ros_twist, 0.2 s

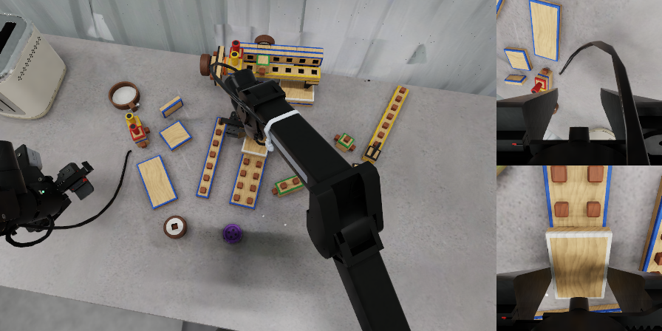R 498 2 46, 25 -4 -97, 16 99 0, 63. L 281 333 179, 41 -1 -91, -60 75 -28, 50. Camera 134 1 757, 37 3 -93, 8 -100 0

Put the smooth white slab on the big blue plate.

right_twist: {linear: {x: -0.002, y: -0.001, z: -0.002}, angular: {x: 0.00, y: 0.00, z: 0.00}}
right_gripper: {position: 0.022}
left_twist: {linear: {x: 0.000, y: 0.000, z: 0.000}, angular: {x: 0.00, y: 0.00, z: 0.00}}
left_gripper: {position: 0.051}
